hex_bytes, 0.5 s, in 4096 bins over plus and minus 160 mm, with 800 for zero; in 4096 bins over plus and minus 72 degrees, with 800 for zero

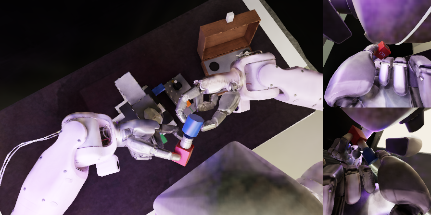R 72 554 80, -44 -6 -90, 89 -17 -42, 33, tips -57 -74 198, -52 -113 197, -28 -76 100, -9 -79 93, 10 -87 83. L 40 602 18, 82 0 -57, 35 78 51, 34, tips -51 75 197, -50 119 198, -23 75 103, -3 77 97, 16 85 87. Camera 952, 0 98 20, 100 0 0

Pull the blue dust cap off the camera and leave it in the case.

9B566C6C88F9862859C8F800800800800800800800800800800800800800800800800800800800800800CB4800800800800800800800800800800800800800800800
